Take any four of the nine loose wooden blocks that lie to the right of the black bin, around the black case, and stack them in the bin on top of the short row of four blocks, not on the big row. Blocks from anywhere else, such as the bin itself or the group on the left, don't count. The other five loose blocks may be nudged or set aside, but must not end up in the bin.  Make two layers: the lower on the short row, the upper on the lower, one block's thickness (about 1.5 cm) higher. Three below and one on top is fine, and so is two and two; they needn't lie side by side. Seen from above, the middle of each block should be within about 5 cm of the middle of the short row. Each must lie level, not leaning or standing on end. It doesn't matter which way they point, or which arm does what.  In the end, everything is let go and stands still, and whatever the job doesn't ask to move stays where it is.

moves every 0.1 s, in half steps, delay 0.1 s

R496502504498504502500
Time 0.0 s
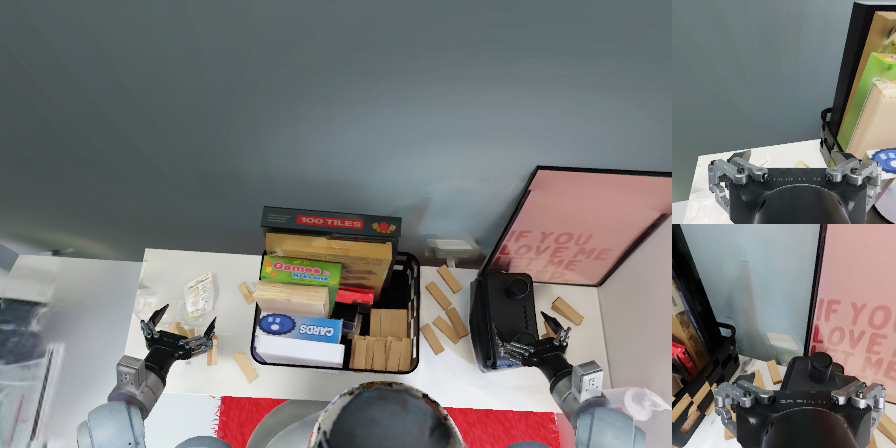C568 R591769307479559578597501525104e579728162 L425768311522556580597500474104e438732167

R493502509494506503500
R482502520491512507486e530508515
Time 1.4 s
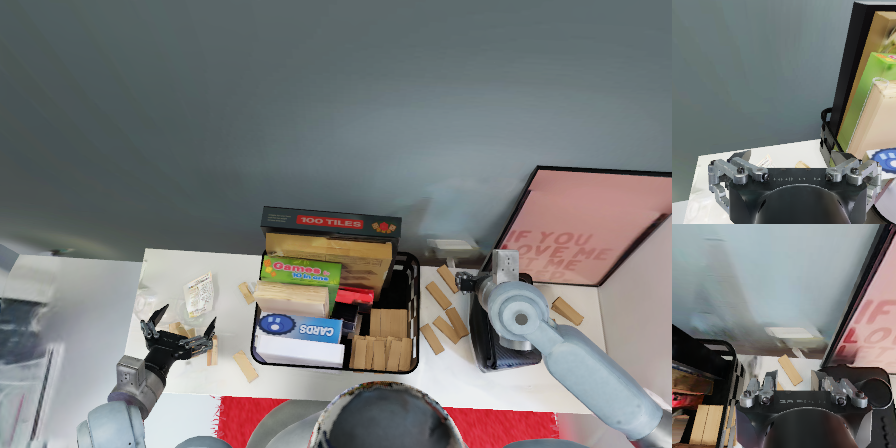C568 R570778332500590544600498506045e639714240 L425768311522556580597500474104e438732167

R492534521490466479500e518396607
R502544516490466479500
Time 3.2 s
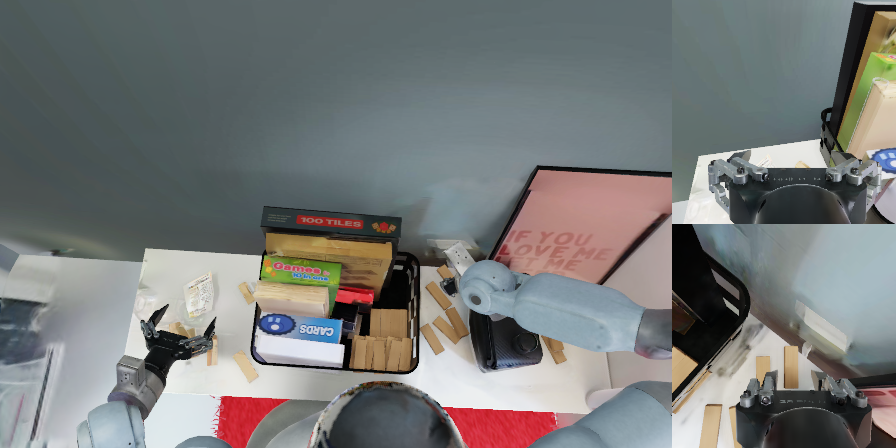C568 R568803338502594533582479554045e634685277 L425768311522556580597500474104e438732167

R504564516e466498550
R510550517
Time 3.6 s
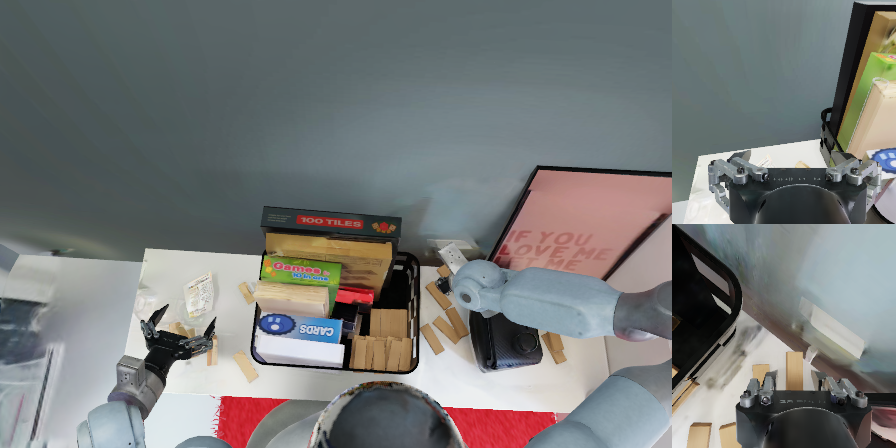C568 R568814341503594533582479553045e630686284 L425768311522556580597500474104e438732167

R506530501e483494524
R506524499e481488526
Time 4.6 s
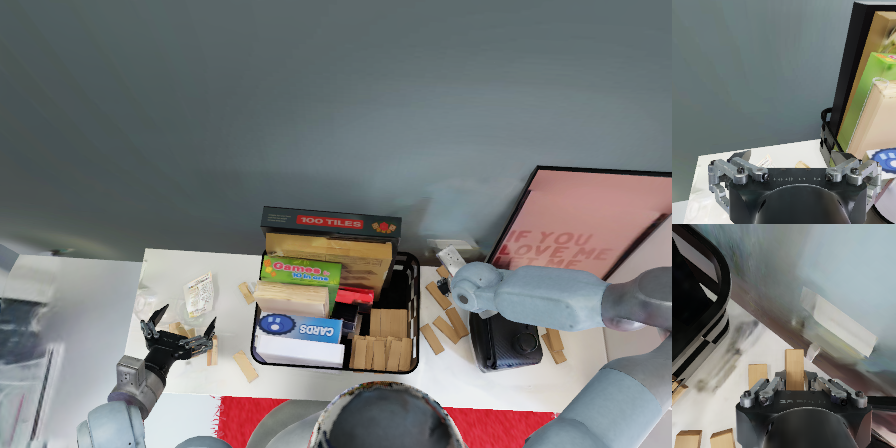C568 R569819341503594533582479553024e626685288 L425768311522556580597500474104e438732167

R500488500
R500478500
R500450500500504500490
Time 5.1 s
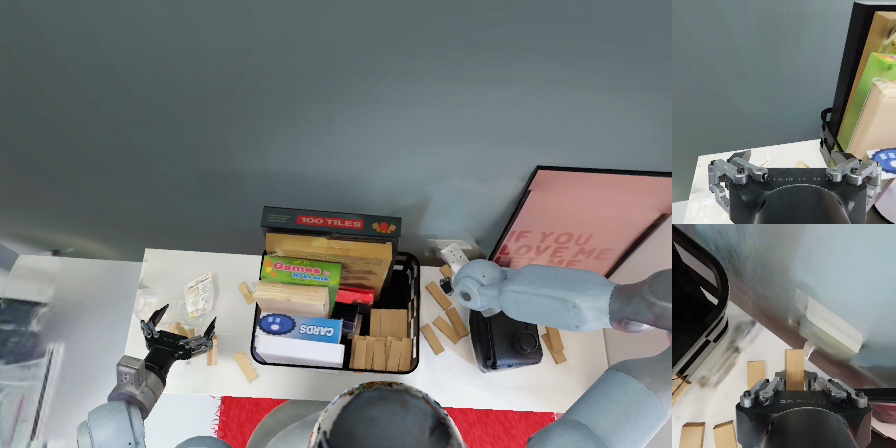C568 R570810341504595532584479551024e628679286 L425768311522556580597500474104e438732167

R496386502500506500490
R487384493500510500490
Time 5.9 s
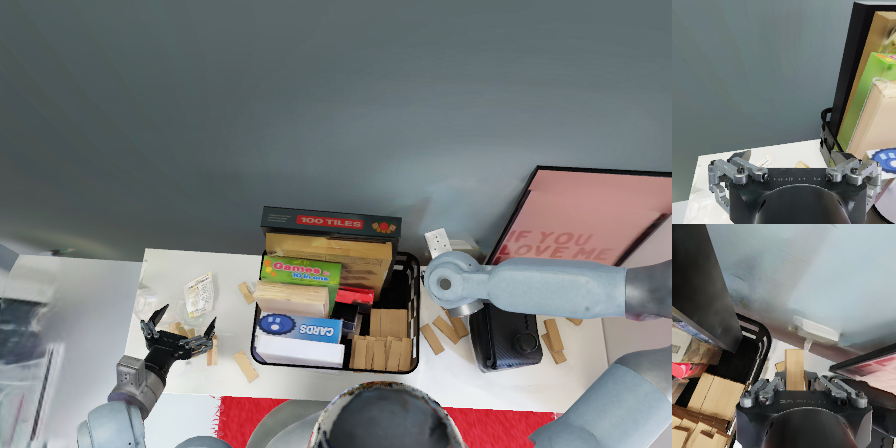C568 R551779329514594530596479521024e619666294 L425768311522556580597500474104e438732167

R399508431500530500490
R417528441498530500490
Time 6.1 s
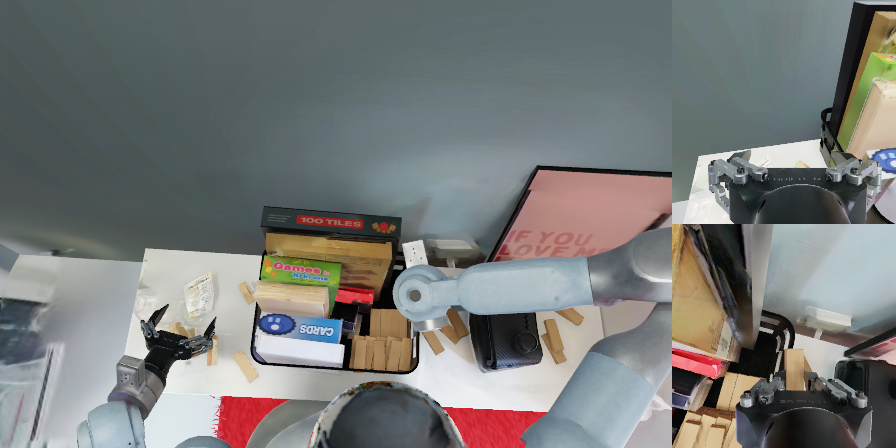C568 R544779323517594529597479512024e612669301 L425768311522556580597500474104e438732167

R432546455498528500490
R465556474498524500490
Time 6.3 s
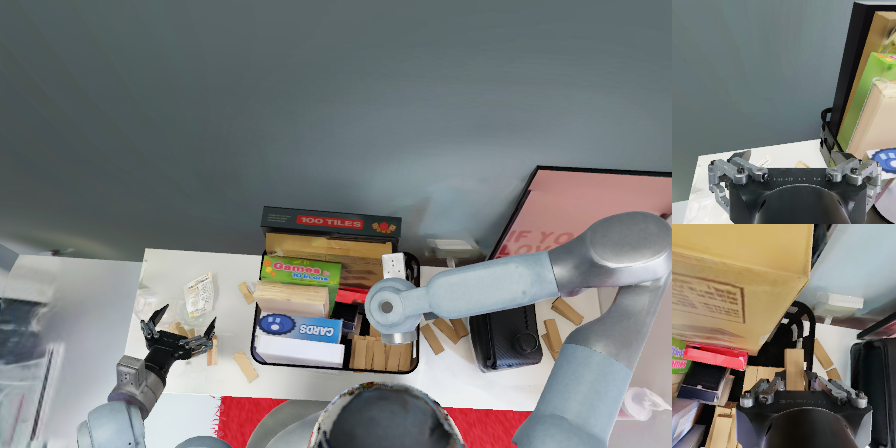C568 R534784317521594526598479499024e600675309 L425768311522556580597500474104e438732167

R480556486500516500490e452526522
R496542496500510500490e465506514
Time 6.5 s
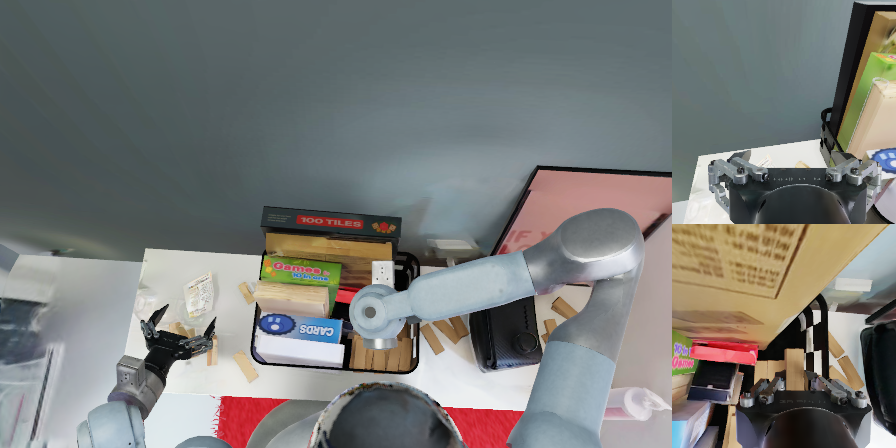C568 R531790315521595524598480492024e595679311 L425768311522556580597500474104e438732167

R502526498500506498490
R506512501
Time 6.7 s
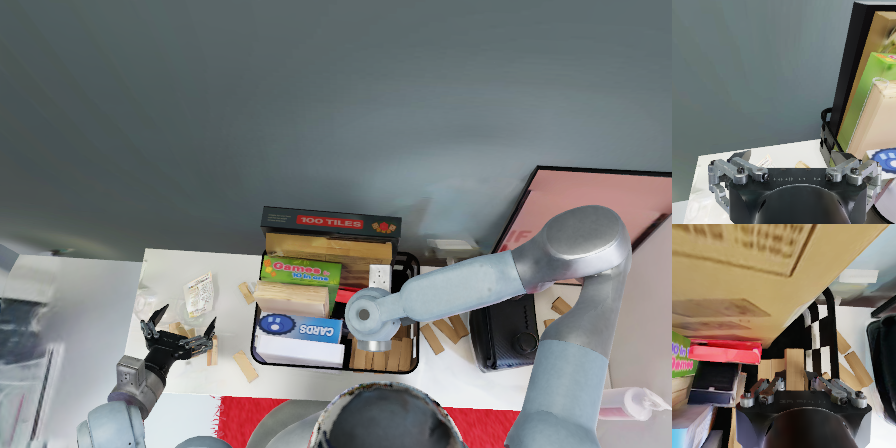C568 R531792315522595524597480490024e593679312 L425768311522556580597500474104e438732167

R502504498
hold
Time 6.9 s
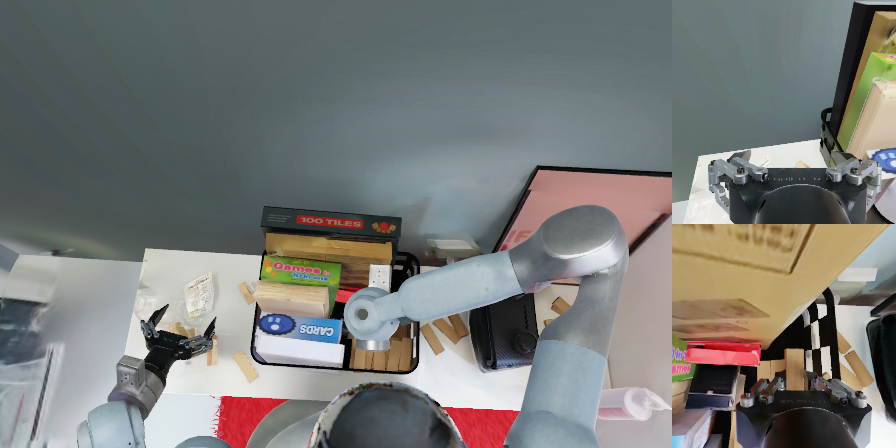C568 R531793315522595524597479490024e592680313 L425768311522556580597500474104e438732167

hold
R504512500
R506522499
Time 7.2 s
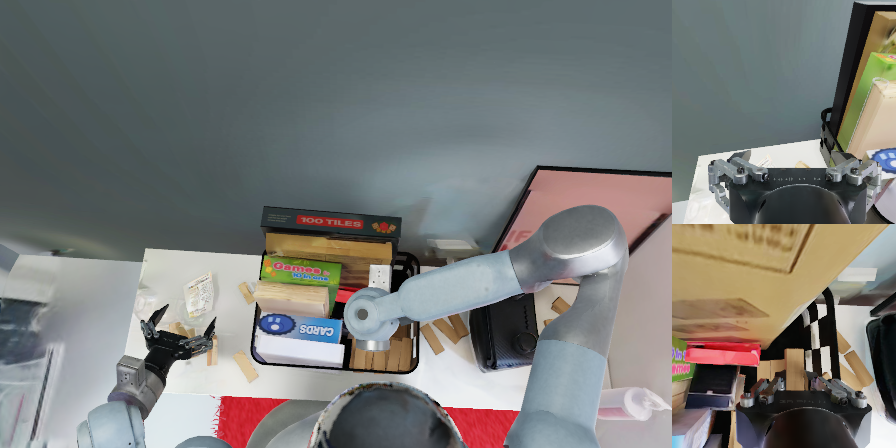C568 R531793315522595524597479490024e592680313 L425768311522556580597500474104e438732167

R508548499
R508566499
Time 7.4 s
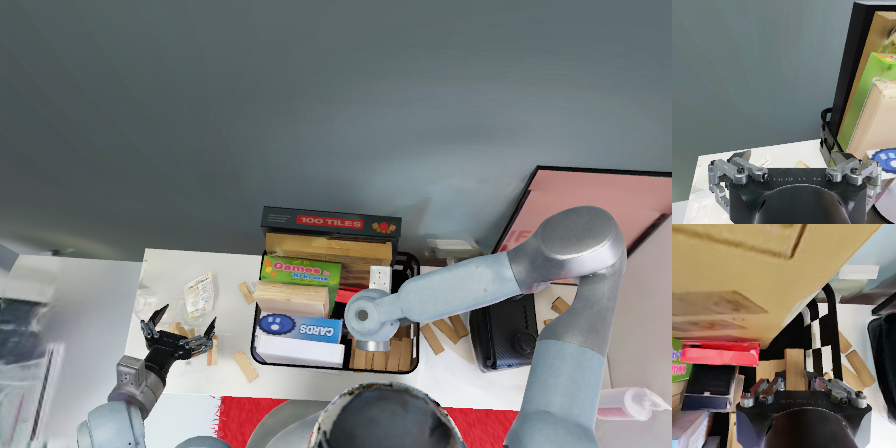C568 R531797315522595524597480490024e592682313 L425768311522556580597500474104e438732167

R512568497
R510562499
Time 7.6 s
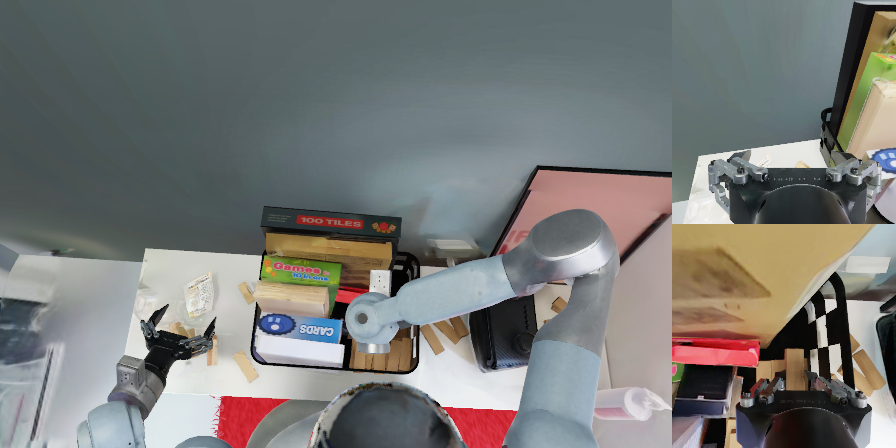C568 R532805315522595524597479490024e591686313 L425768311522556580597500474104e438732167

R506548499
R506538497
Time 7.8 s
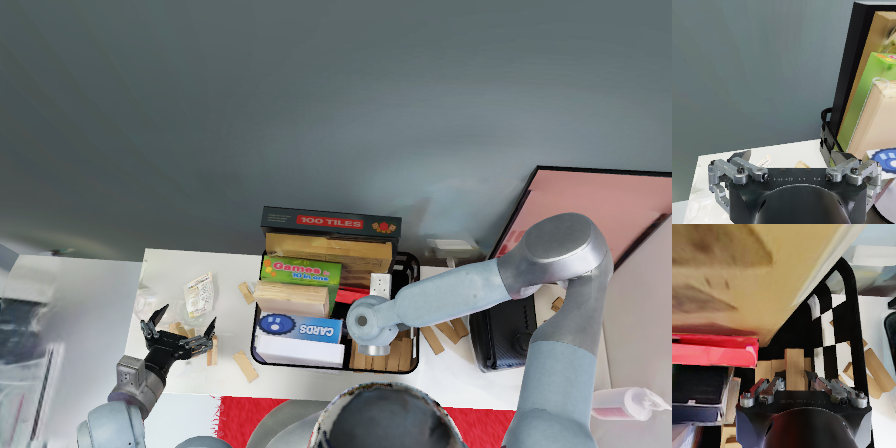C568 R533810315523595523597479490024e590689313 L425768311522556580597500474104e438732167

R502528500
R504522500
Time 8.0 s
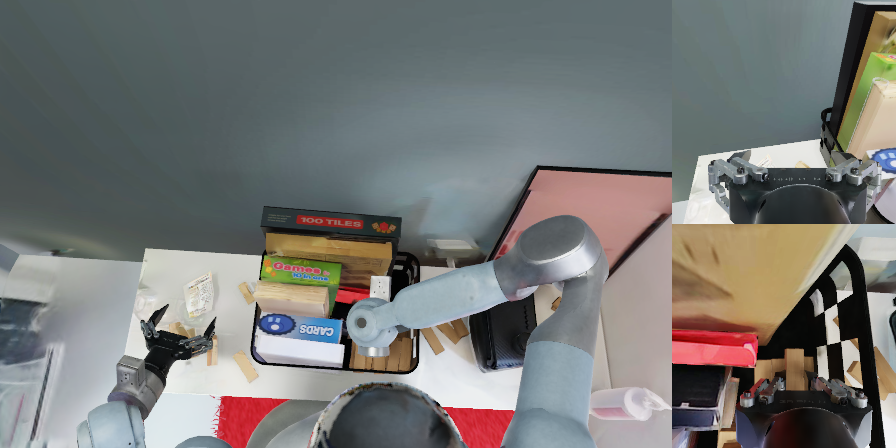C568 R533812315523595523597479490024e589691313 L425768311522556580597500474104e438732167

R502512502500500500514
R502506500500500500510
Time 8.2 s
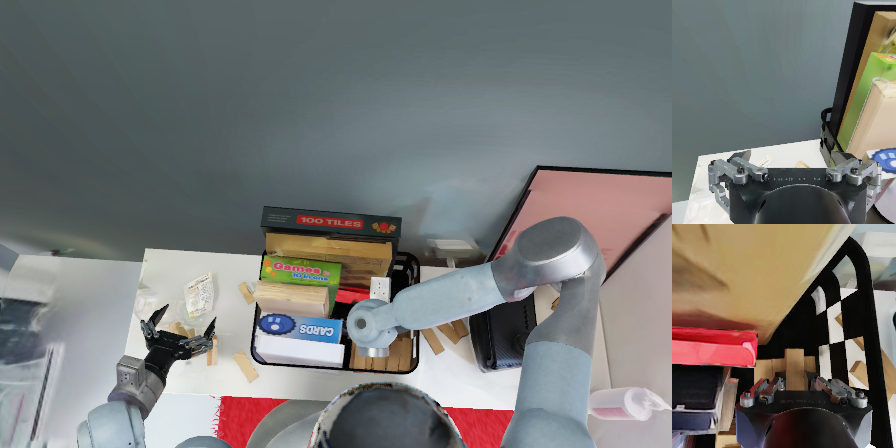C568 R533814315523595523597479490025e589692313 L425768311522556580597500474104e438732167

R502502500500500500507
hold
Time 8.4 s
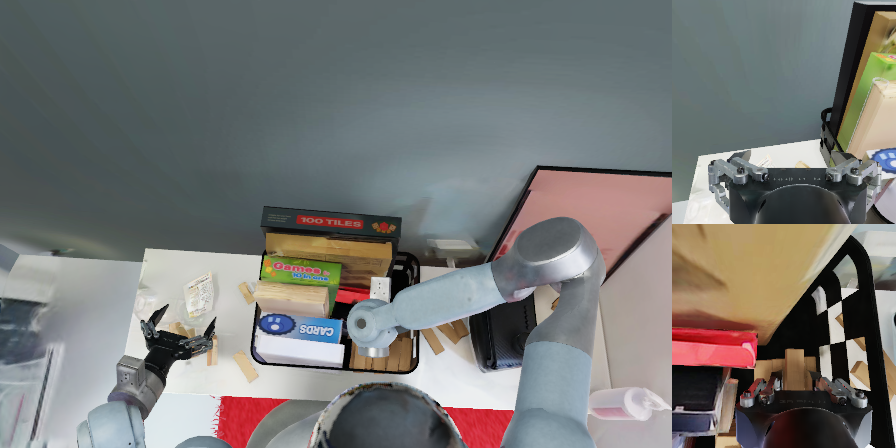C568 R533814315522595523597479490033e589692313 L425768311522556580597500474104e438732167

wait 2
R500488500
R500474500500498500500
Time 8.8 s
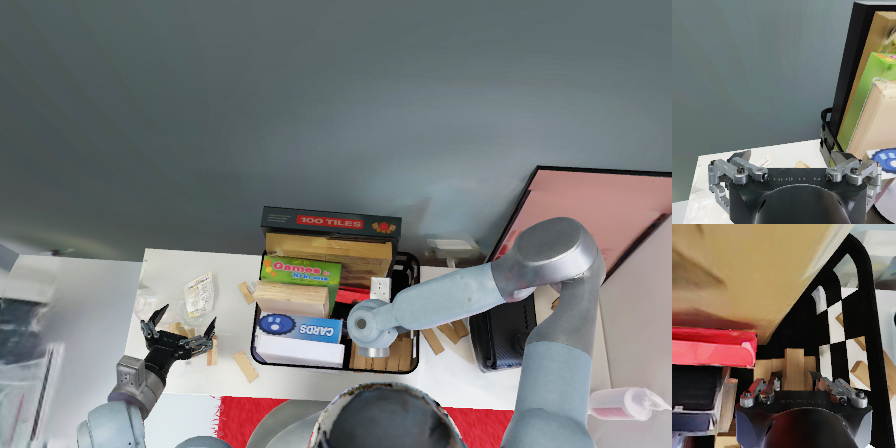C568 R533814315523595523597479490033e589691313 L425768311522556580597500474104e438732167

R498440500500494502500
R496414500498492502500
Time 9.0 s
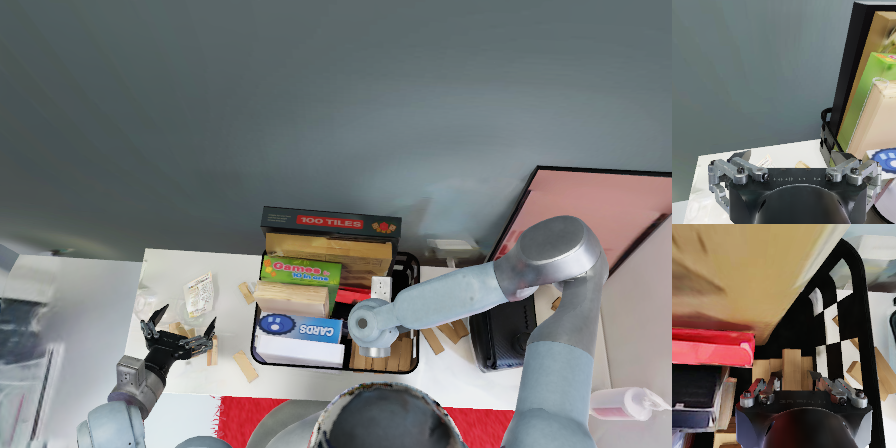C568 R534811315523595523597479491033e590689313 L425768311522556580597500474104e438732167

R494390503500490504500
R494378505500488504500
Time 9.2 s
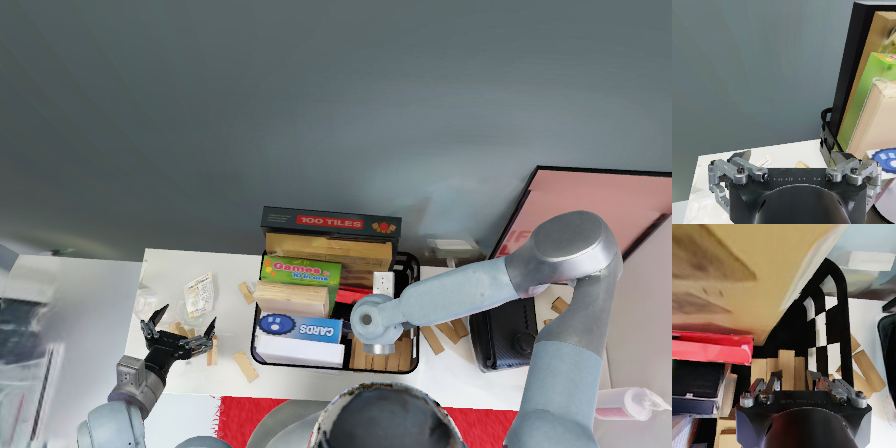C568 R534799315521595524598480494033e594681312 L425768311522556580597500474104e438732167

R517384510499478508500
R537394522499470510500
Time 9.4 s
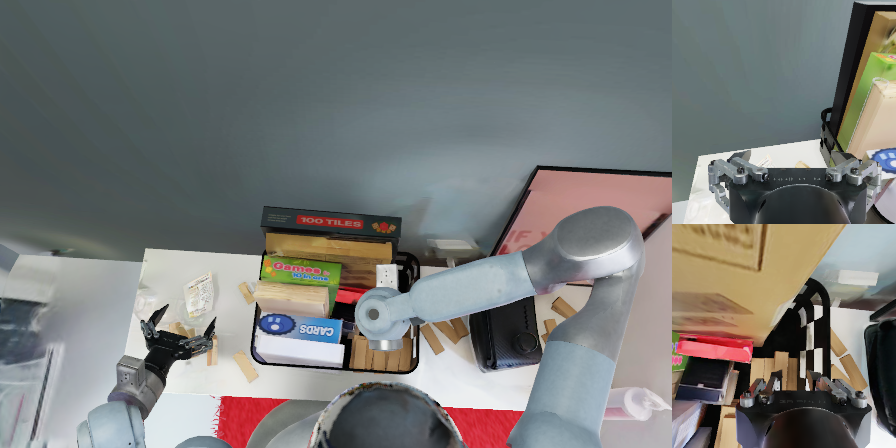C568 R535787316517596524598482503033e602672308 L425768311522556580597500474104e438732167

R563432527499468510505
R572466532499464512506e630472386
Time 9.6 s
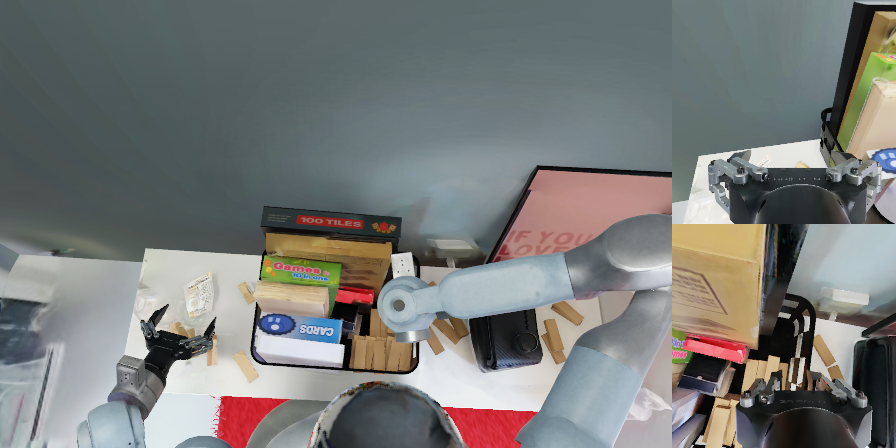C568 R540778320509596526598486515034e614666299 L425768311522556580597500474104e438732167

R588492528497464510508e623496375
R586502528497464510505
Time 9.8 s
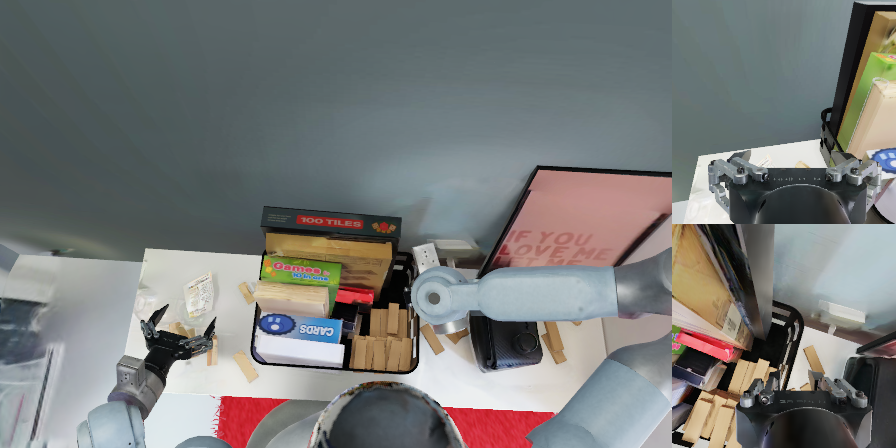C568 R549778323501597526595491530039e626664286 L425768311522556580597500474104e438732167

R582528529497466508505
R578552531497468508500
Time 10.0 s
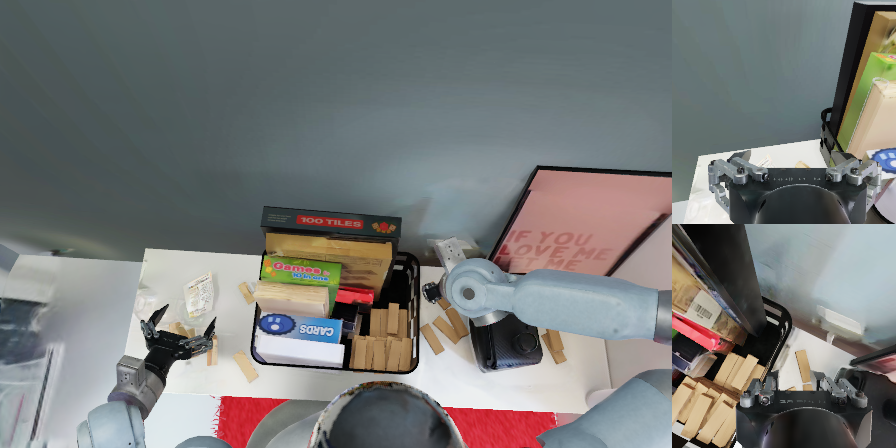C568 R557779326494597525590494544042e635666275 L425768311522556580597500474104e438732167

R554582516495476507500
R533602506494484505500e494516517
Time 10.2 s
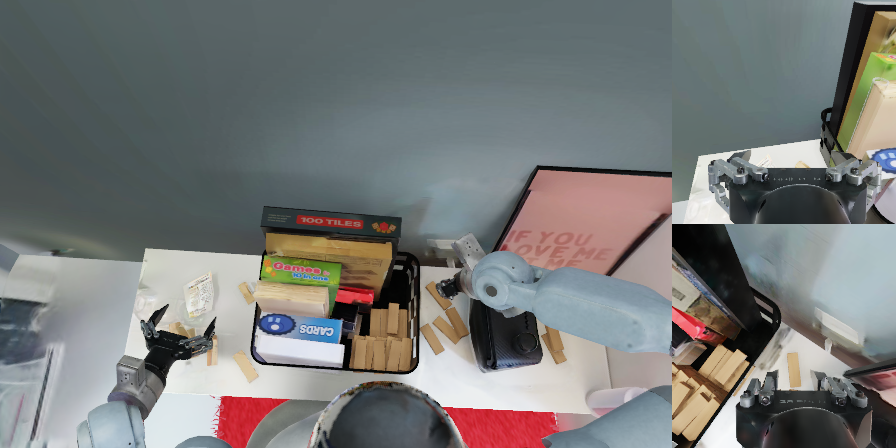C568 R563787329489597523585497553043e637668271 L425768311522556580597500474104e438732167

R514592496496488502500e480508539
R514574498498494500500
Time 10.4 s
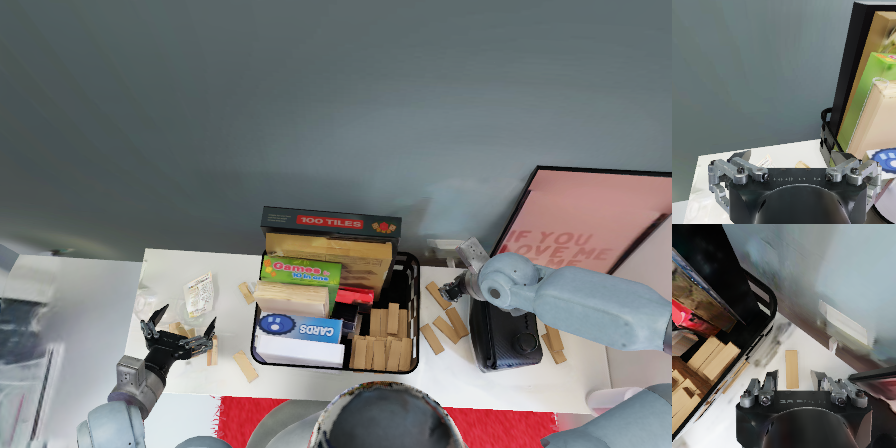C568 R564797329486597522582499557043e636670274 L425768311522556580597500474104e438732167

R504548500
R504532500498498500500
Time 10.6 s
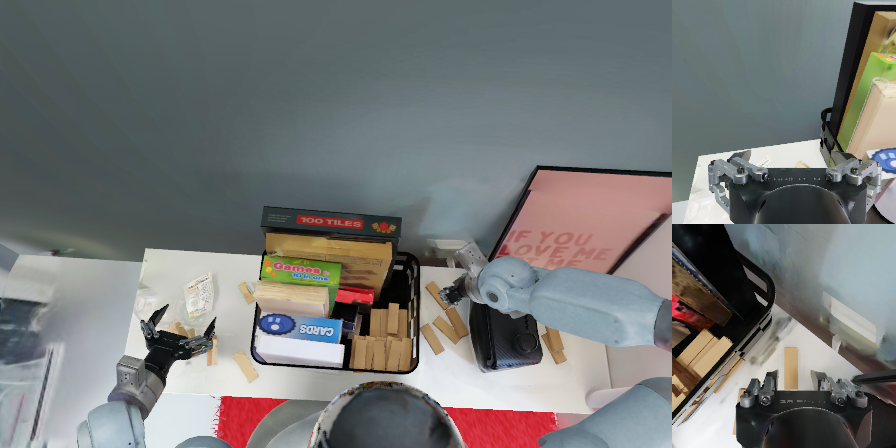C568 R564802328485597521581500558043e635671276 L425768311522556580597500474104e438732167

R500514500e488488517
R502504500e489486513
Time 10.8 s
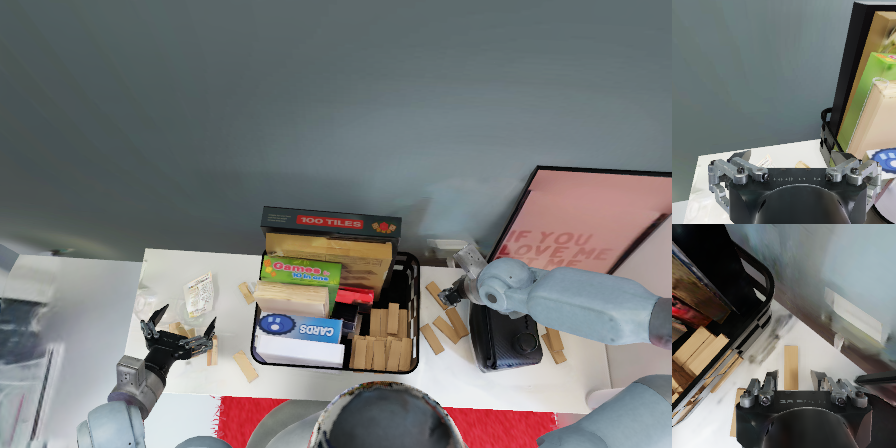C568 R564804328485597520581500559043e634671278 L425768311522556580597500474104e438732167

hold
hold
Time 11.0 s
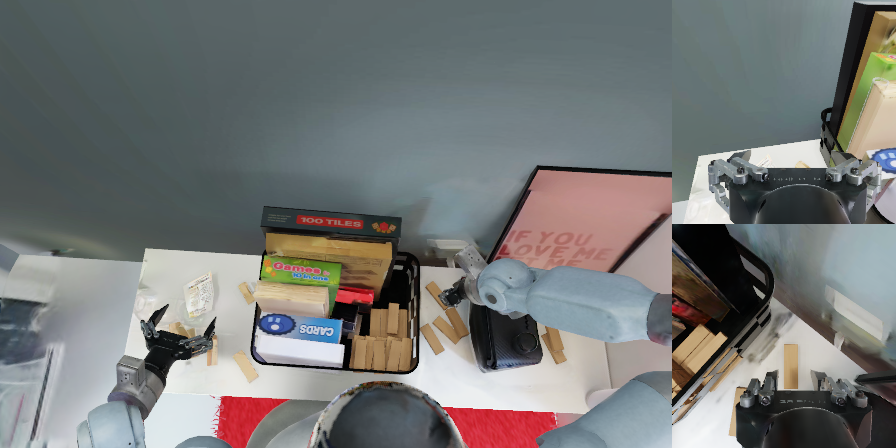C568 R564804328485597520581500559043e633670279 L425768311522556580597500474104e438732167

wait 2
R496508502
R494518505
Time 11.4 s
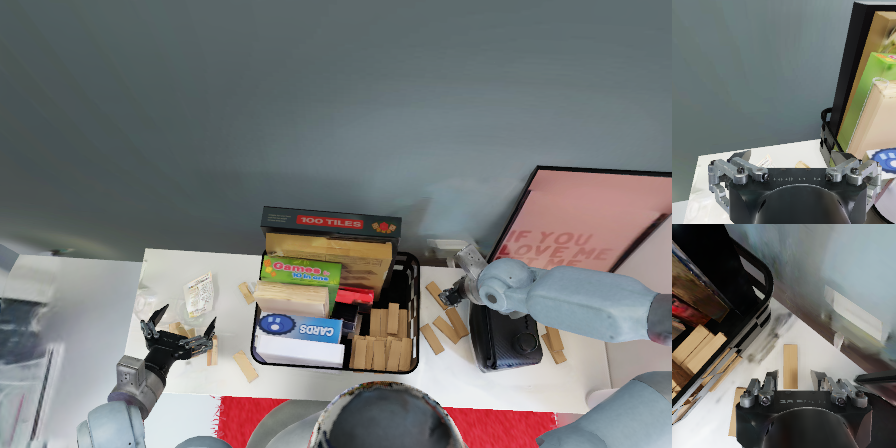C568 R564804329485597521581500559043e633670279 L425768311522556580597500474104e438732167

R493536507
R489548511e471516542
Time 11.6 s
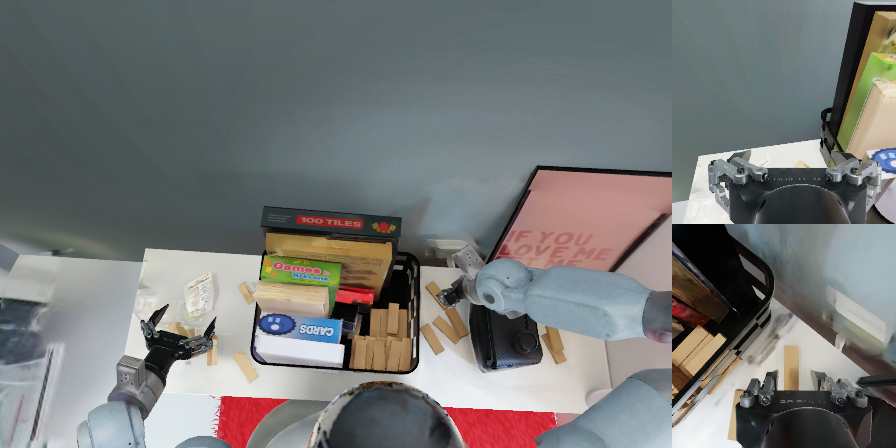C568 R563808329485597520581500559043e631672282 L425768311522556580597500474104e438732167

R491544509e470514540
R498540504
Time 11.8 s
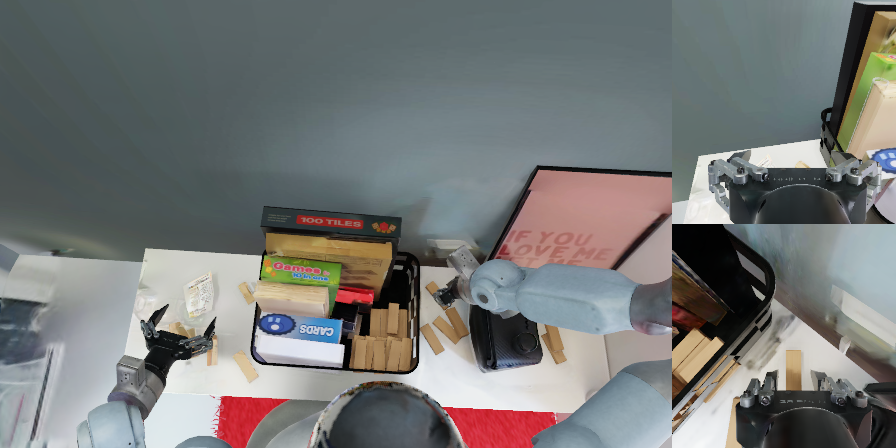C568 R562811330484597521581500559043e629673285 L425768311522556580597500474104e438732167

R502536500
R502532500
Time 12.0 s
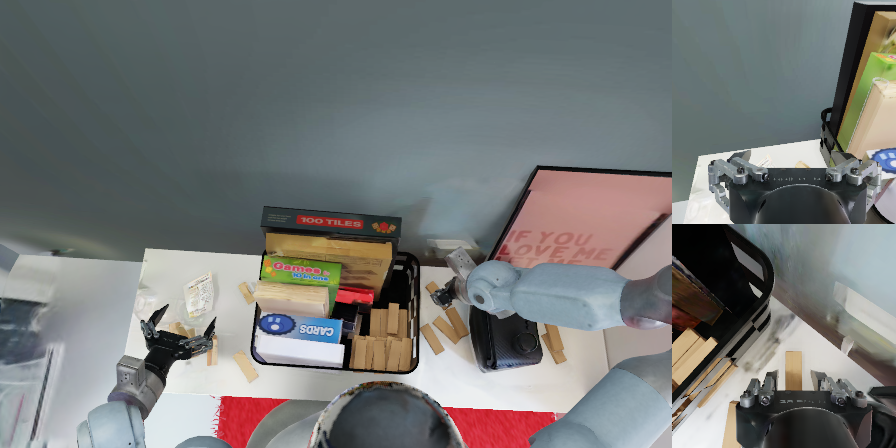C568 R562816331485597520581500559043e627675288 L425768311522556580597500474104e438732167

R502524502
R502518500
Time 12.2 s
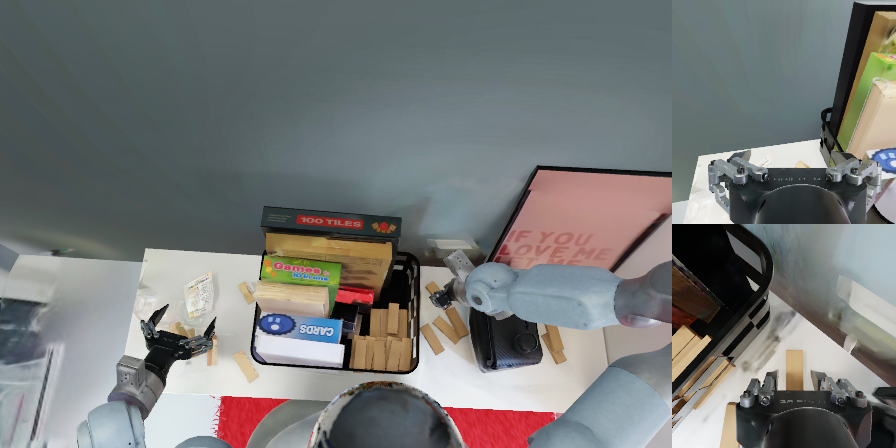C568 R562818331485597520581500559043e626676289 L425768311522556580597500474104e438732167

R500510500502500500469
R500504500502500500469
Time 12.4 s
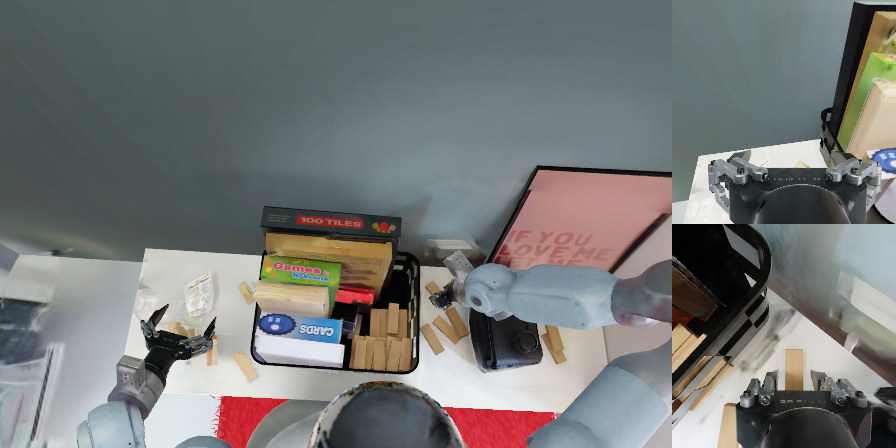C568 R562819331485597521581500559035e626677289 L425768311522556580597500474104e438732167

R500502500500500500478
R500502500500500500491e495496507
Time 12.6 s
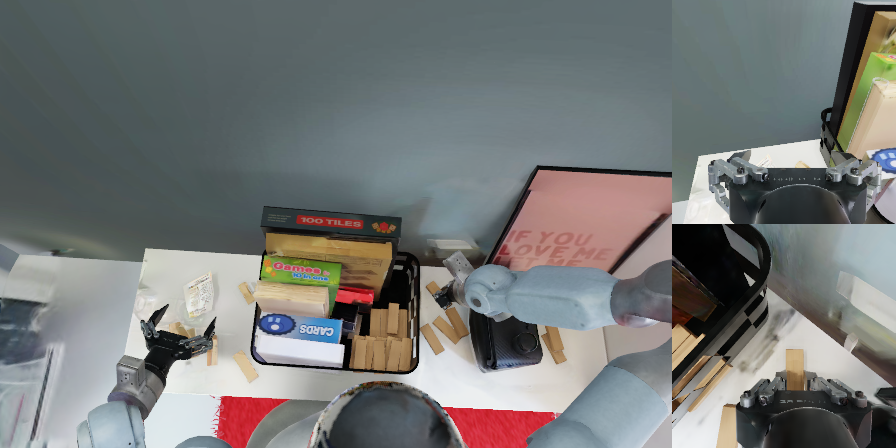C568 R562820331485597521581500559022e626677289 L425768311522556580597500474104e438732167

R498500500500500500491
R500500500500500500491
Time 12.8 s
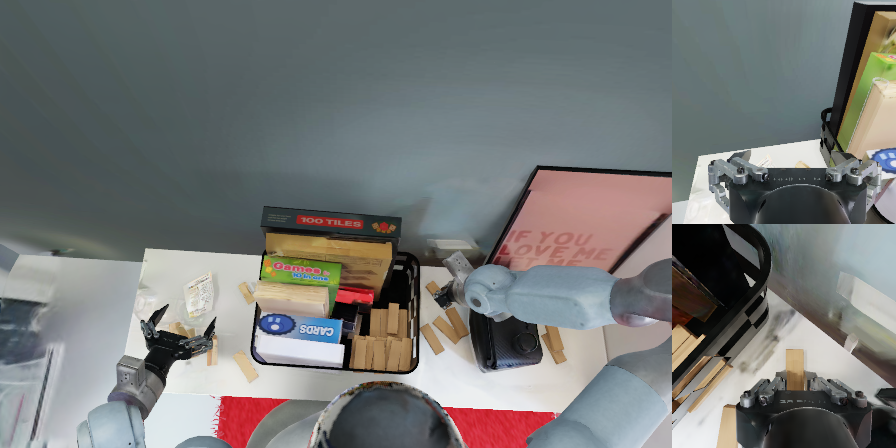C568 R562820331485597521581500559022e625677290 L425768311522556580597500474104e438732167

hold
hold
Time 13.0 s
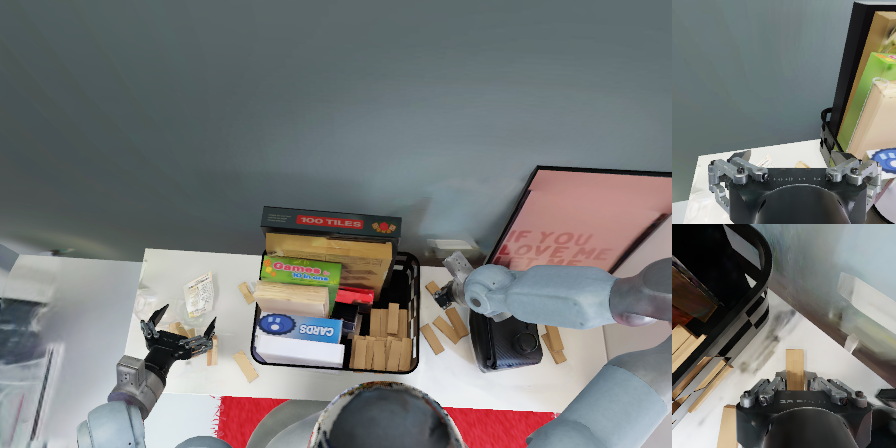C568 R562820331485597521581500559022e625677290 L425768311522556580597500474104e438732167

R500490500
R500478500
R500448500500504500490
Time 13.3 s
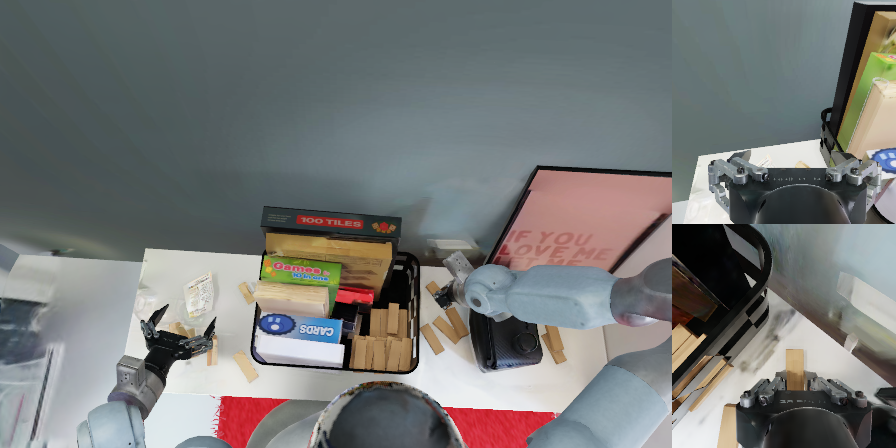C568 R562818331485597521581500559022e626675289 L425768311522556580597500474104e438732167

R498426502500506500490
R494400505502508502490
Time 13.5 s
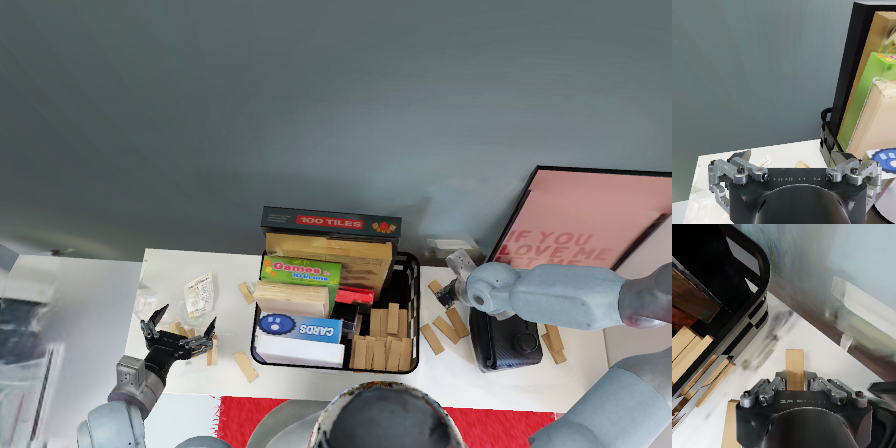C568 R563811330486597520583500556022e628671286 L425768311522556580597500474104e438732167

R493384505502508502490
R482378502502510502490
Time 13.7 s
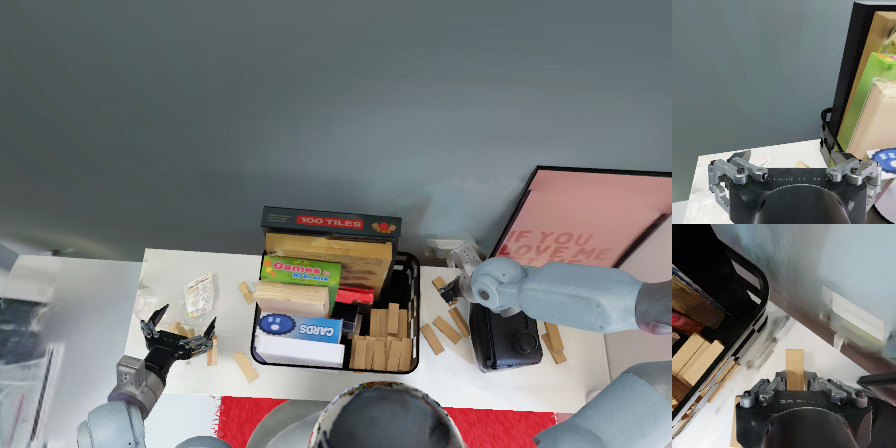C568 R563800330487597521585500553022e631666281 L425768311522556580597500474104e438732167

R472380499502514502490
R444406484502522502490
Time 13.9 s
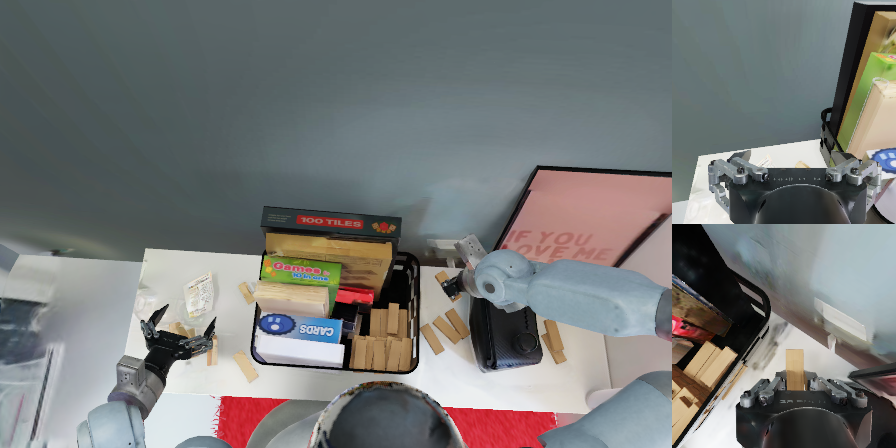C568 R561788329488597521588500548022e633662278 L425768311522556580597500474104e438732167

R423430475504532502490
R409464460502532500490e449486566
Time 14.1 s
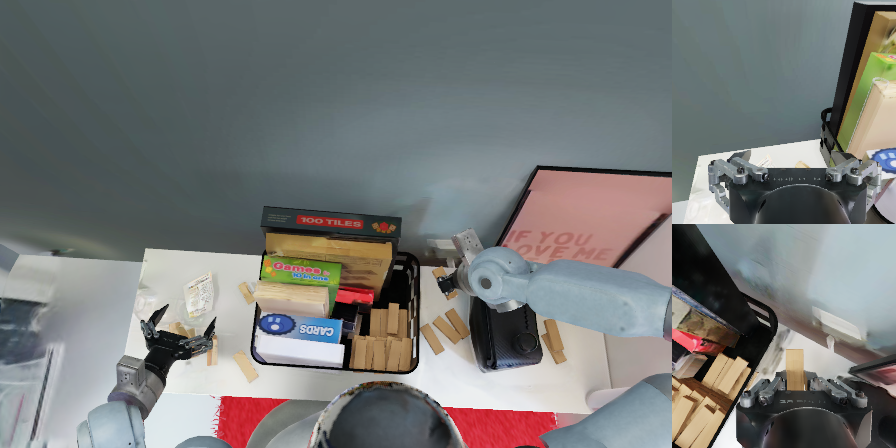C568 R554781327491597524594500535022e630659280 L425768311522556580597500474104e438732167

R407484458500532500490e437504582
R408504456500532500490
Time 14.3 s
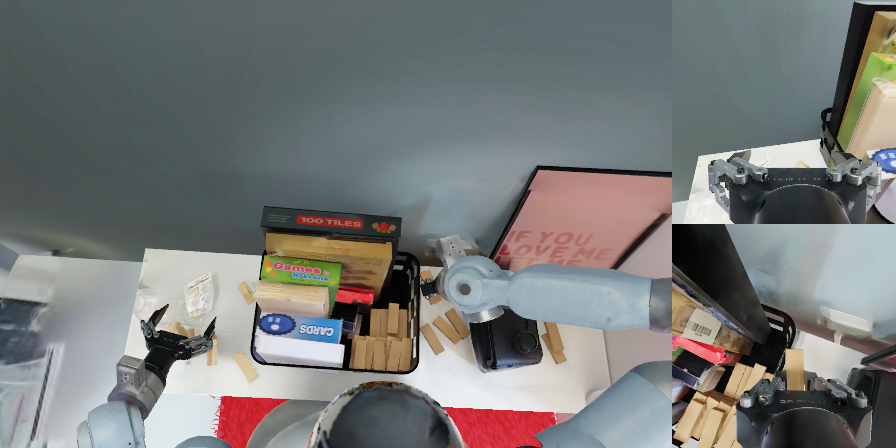C568 R545779323495597525597499522022e624660288 L425768311522556580597500474104e438732167

R409512460500532502490
R419532465498530502490
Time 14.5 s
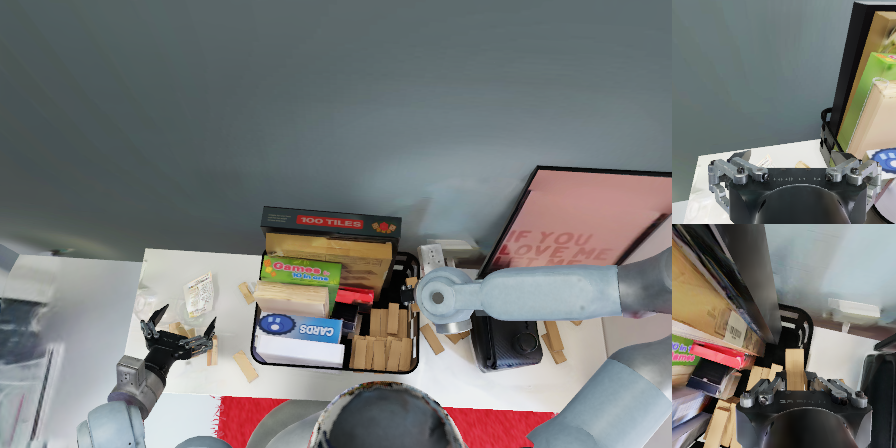C568 R536781319498597526600499509022e616663297 L425768311522556580597500474104e438732167

R433546476500528500490e434590560
R456554485500522500490e456594537
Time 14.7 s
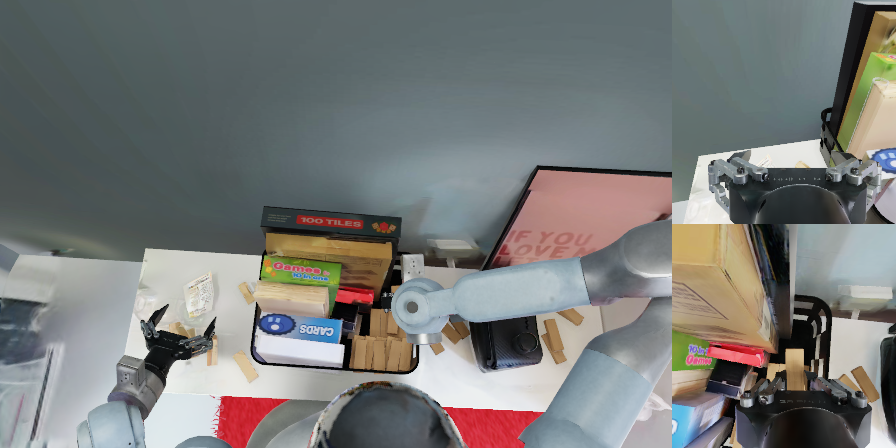C568 R530785317502596526600499499022e609670303 L425768311522556580597500474104e438732167

R465554490498518502490
R484538500500512500490
